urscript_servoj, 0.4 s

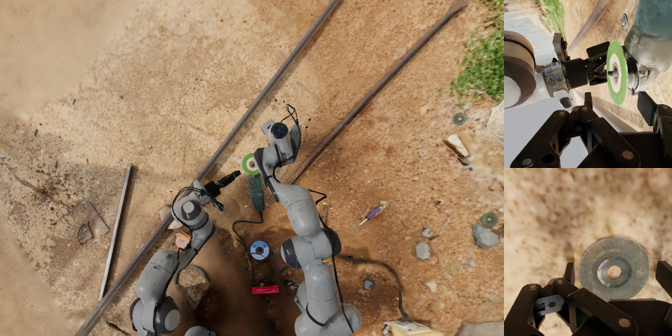R joints -9 61 -1 -63 -1 121 -70, 747 -436 4, -4 -3 -100, -86 50 2, 88. L joints 3 64 -42 -80 -82 145 58, 683 -201 121, 20 -96 -17, 13 20 -97, 55. Camera 609 -252 1548, 5 -2 -100, -39 -92 0
servoj([-0.1495, 1.0563, -0.0209, -1.0987, -0.0126, 2.1183, -1.2145]) # right
rq_move(2) # right
servoj([0.0457, 1.1099, -0.7285, -1.3939, -1.4287, 2.5312, 1.0180]) # left
rq_move(97) # left

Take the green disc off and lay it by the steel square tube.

servoj([-0.1554, 0.9957, -0.0198, -1.1185, 0.0254, 2.1091, -1.0450]) # right
rq_move(102) # right
rq_move(98) # left
